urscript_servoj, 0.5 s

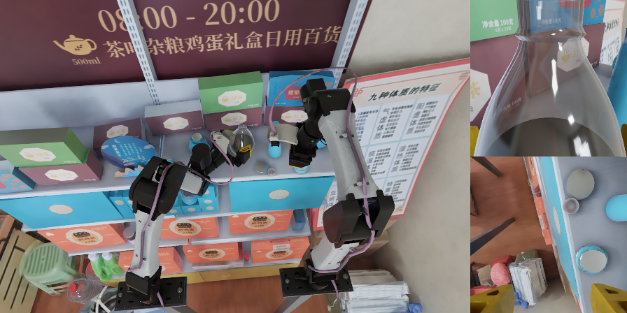R joints 3 93 105 -93 -13 -75, 295 -201 214, 15 23 -96, 97 -20 10, 47. L joints -26 126 59 68 25 -1, 462 -57 80, 63 -78 0, -78 -63 3, 86. Camera -153 -19 867, 57 -2 -82, -7 -100 -3
servoj([0.0440, 1.6180, 1.8368, -1.6263, -0.2220, -1.3169]) # right
rq_move(128) # right
servoj([-0.4592, 2.2057, 1.0271, 1.1788, 0.4292, -0.0239]) # left
rq_move(23) # left

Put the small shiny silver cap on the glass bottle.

rq_move(127) # right
servoj([-0.4531, 2.2898, 1.0545, 1.2797, 0.4467, -0.0379]) # left
rq_move(134) # left
